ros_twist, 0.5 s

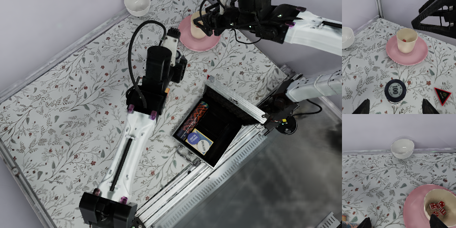R 400 -313 226, 84 20 -51, 16 -98 -12, 64. L 358 -144 212, 45 -74 -51, -86 -52 0, 64. Camera 115 71 759, 17 -15 -97, -64 -76 0

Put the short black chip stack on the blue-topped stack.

finished: true
